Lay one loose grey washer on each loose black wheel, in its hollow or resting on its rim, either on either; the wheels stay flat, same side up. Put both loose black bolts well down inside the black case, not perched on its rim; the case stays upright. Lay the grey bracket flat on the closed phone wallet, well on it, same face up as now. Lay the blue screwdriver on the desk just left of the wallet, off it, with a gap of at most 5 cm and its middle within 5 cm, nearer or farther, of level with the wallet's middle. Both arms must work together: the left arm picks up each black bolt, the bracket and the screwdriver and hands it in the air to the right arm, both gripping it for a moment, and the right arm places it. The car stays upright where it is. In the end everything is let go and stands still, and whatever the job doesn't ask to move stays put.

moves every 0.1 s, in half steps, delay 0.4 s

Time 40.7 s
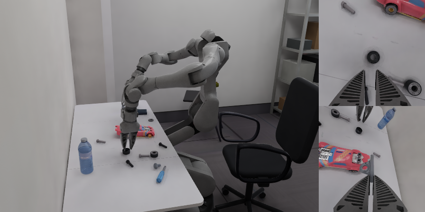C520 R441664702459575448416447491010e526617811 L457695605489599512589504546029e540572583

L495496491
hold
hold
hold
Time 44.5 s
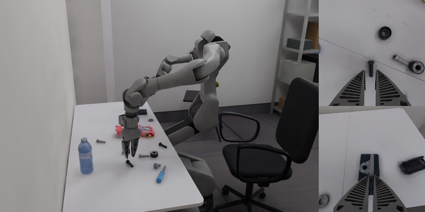C520 R466692778447584495491500600010e579615826 L461694587492599510581500558029e541568583

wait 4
R500504500 L500510502
R500508500 L500518504
R500510502 L500520504
R498508500 L499518506500502500500
R498508500 L499518506
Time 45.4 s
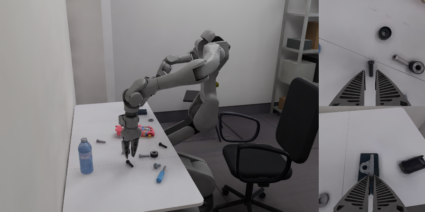C520 R466692778447585495491500600010e579615826 L461694587492599510581500558029e541569583

R498506500 L500516504
R496504500 L502514504
R498506498e498492504 L502514504
R496506498e498490504 L500514504
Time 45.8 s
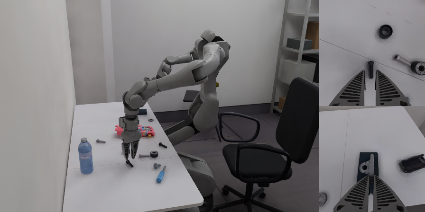C520 R467694779447585495491500600010e579615826 L461698587492599510582501557029e540570583

R498506500 L500512504
R498504500 L502512504
R498504498 L502510504
R498504498 L502510504
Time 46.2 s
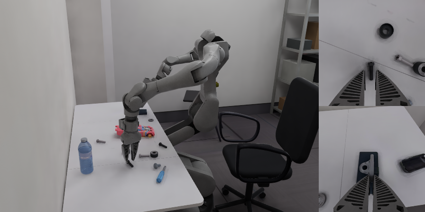C520 R466695779447585495491500600010e579614826 L460700587492599509582501557029e539571584

R498502498 L500508504
R498502498 L502508504
R498504498 L502508504
R498504498 L502508504
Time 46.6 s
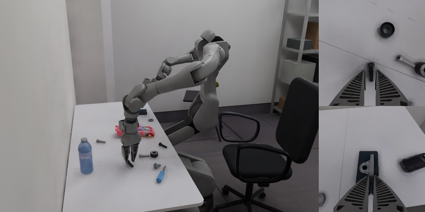C520 R467696779448585495491500600010e579614826 L460702588492599509582501557029e538572584

R498504498 L500508504e491496505
R498506498 L500508502e491496505
R496506498 L490498503
R496504498 L496502504
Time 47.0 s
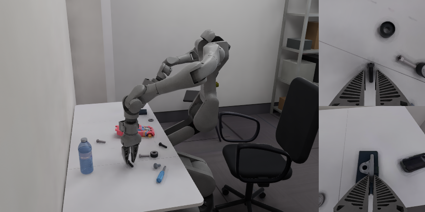C520 R467696779447585495491500600010e579614826 L460703588492599509582501557029e538572584

R494504497 L500504504
R494504497 L500506502
R494502499 L500508502
R494500499 L502506502
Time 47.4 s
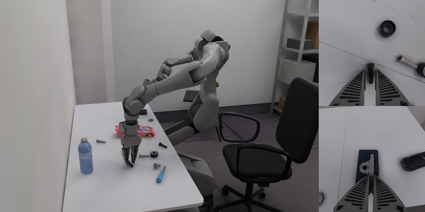C520 R467697779448585495491500600010e579614826 L460704588493599510582501557029e537572585

R496500498 L502504504
R496500498 L502502504
R496500498 L502502504
R496500498 L502502504
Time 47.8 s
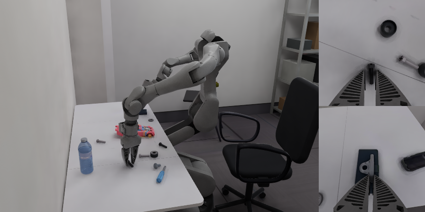C520 R467698779448585495491500600010e579614826 L460705588492599509582501557029e536572585

R496498498 L502502504
hold
hold
hold
hold
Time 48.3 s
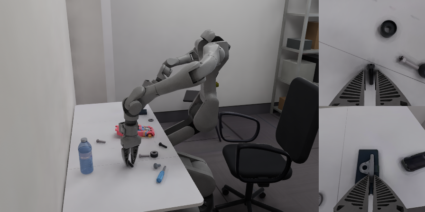C520 R467698779447585495491500600010e579614826 L460705588492599510582501557029e536572585

R500500500500500500518 L500500500500500500471
R500500500500500500518 L500500500500500500471
R500500500500500500514 L500500500500500500490
L500500500500500500492
L500500500500500500492
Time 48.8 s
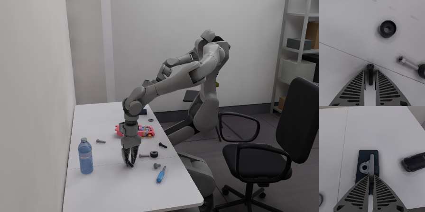C520 R466698779447585495491500600010e579614826 L460705588492599510582501557029e536572585

L500500500500500500492
hold
R500488500 L500488498
R500476500 L500476496
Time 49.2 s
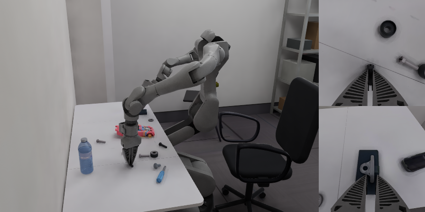C520 R466698779447585495491500600025e579614826 L460705588492599510582501557010e536572585

R502472500 L501468494
R508478501 L501472492
R506478501500500498540 L501472494500500500492
R506478501500500498540 L500470496500498498492
R504474500502500500531 L498466496502498498492
R506474501502498500513 L496466496
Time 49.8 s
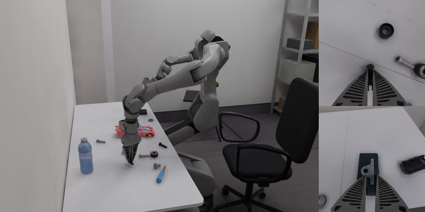C520 R465694779447584495491500600025e578614826 L461702589493599510582500557010e538571584

R506476499500498498506 L495468493502498500492
R506488501e497486506 L494480495
R504496500e499488506 L494490495
R504502498 L498496496
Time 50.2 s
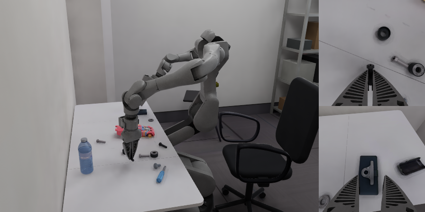C520 R465688779446584495491500600070e578613827 L461696589494599512581498558010e539568584

L498496496
L498496496
L496496498
L498496498
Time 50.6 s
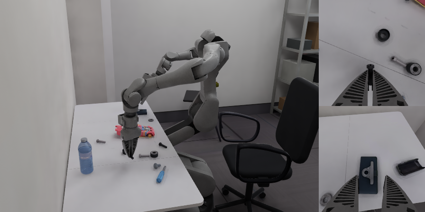C520 R466686779447585495491500600073e577611828 L461693588494599513581497559010e539567583

L498498496
hold
hold
hold
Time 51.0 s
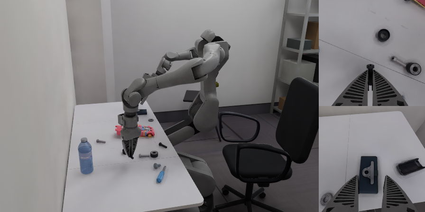C520 R466686779447585495491500600073e577611828 L461693588494599513581497559010e540567583

hold
R500500498e502504498
R497502494e500508496
R494504483498498502500e497516494
R488504475496496504500e493522489
R483504464496496504500e487528487
R477502453494494503500e476534483
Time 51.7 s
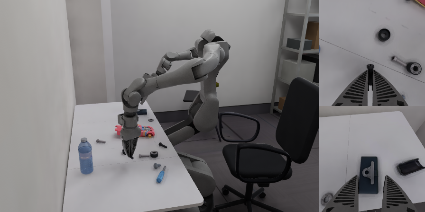C520 R466686778447585495491500600073e577611827 L461693588494599513581498559010e540567583

R467496446493492505500e468538481
R462494436493490505500e460540476
R458488421493486507500e452542473
R450480413493484509500e445540470
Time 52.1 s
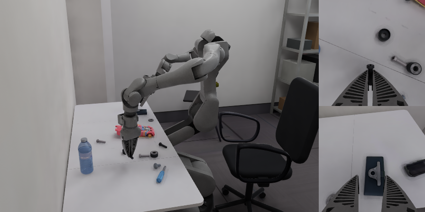C520 R465688772447584491488504599073e575616825 L461693588494599513581498559010e540567583

R450474398493482509500e437538468
R449466388493480511500e427534463
R445456386495478514500e423528462
R452450379497474514500e416520459
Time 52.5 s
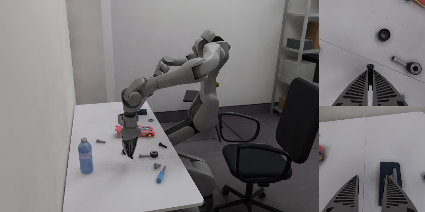C520 R461689759447583483481508598073e569622822 L461693588494599513581498559010e540567583

R454442377500470516500e410512459
R456438377502470518500e406504456
R462436380504468519500e406494458
R469434386506468521500e406484458
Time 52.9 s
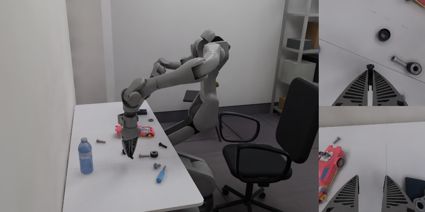C520 R454685733447579469464512593073e554630814 L461693588494599513581498559009e540567583

R472434397510468521500e407474461
R479438407514468521500e409466463
R478440421516470524500e415458465
R479444434516472524500e423454468
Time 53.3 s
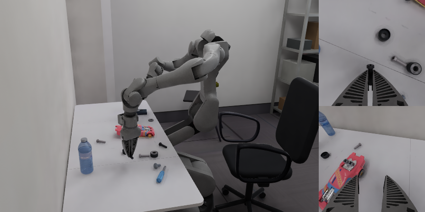C520 R449677708448575459444506583073e537630806 L461693588494599513581498559009e540567583

R481450448518476522500e431450471
R482458460518478522500e436448474
R481460470518480522500e444448478
R482468478518484518500e454452479
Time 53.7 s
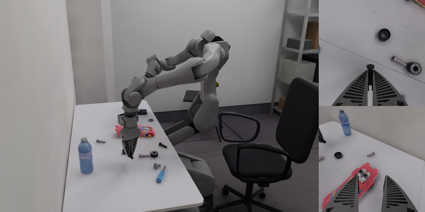C520 R448669691448573454427491568073e521624799 L461693588494599513581498559009e540567583

R481472486517486516500e460458482
R483476492513488513500e471464487
R486482497511492511500e481472492
R490490499507496507500e486482495
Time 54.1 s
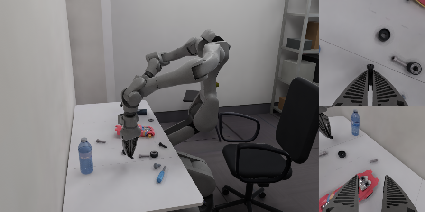C520 R447663683447572455420474554073e510615794 L461693588494599513581498559009e540567583

R492494499e494492497
R496498502
hold
hold
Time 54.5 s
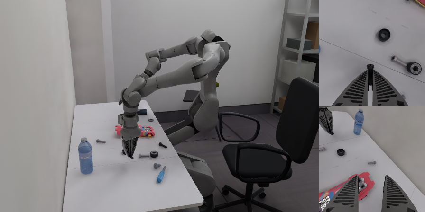C520 R445660681444571457419464546073e505609792 L461693588494599513581498559009e540567583

hold
hold
hold
L497500508e500500500
L491498527506498501492e494498503
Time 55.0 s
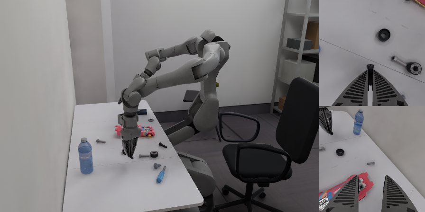C520 R444659681444571458419463545073e504608791 L461693588494599513581498559009e540567583

L486498557512496501492e485498507
L474492582518494502492e479496512
L467488605522492500492e470496517
L464482621526490499492e464494522
L463476633528490499492e461492524
